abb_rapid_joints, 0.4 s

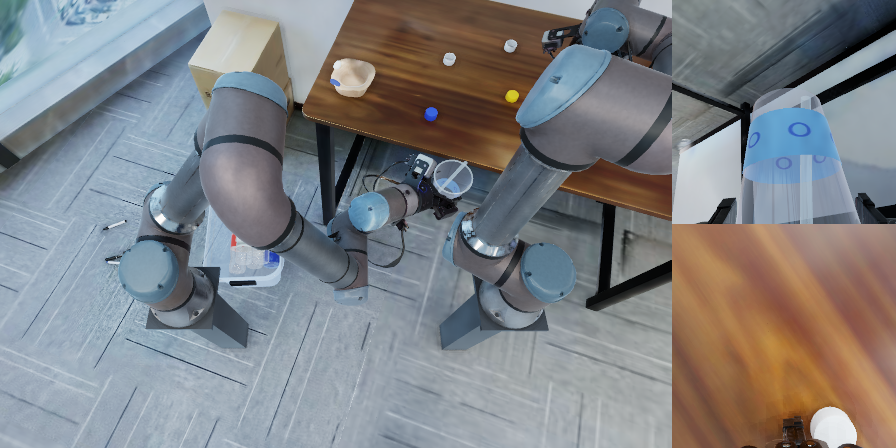R joints 59 -84 104 -109 -91 -67, 505 -557 20, -1 0 -100, -60 80 0, 0. L joints 0 -54 118 -211 -60 -11, 261 -260 -60, 49 -73 -47, 85 51 10, 82. Camera -265 17 834, 42 1 -91, 0 -100 -1
T_ROB_R: MoveAbsJ [59.1,-84.3,103.9,-109.0,-90.5,-66.9], vmax, fine, tool0;
T_ROB_R: g_MoveTo 0.0;
T_ROB_L: MoveAbsJ [-0.4,-53.6,118.4,-211.1,-60.0,-11.4], vmax, fine, tool0;
T_ROB_L: g_MoveTo 81.7;

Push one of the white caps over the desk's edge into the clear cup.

T_ROB_R: MoveAbsJ [61.8,-90.4,110.3,-109.3,-90.4,-64.1], vmax, fine, tool0;
T_ROB_R: g_MoveTo 0.3;
T_ROB_L: g_MoveTo 81.2;
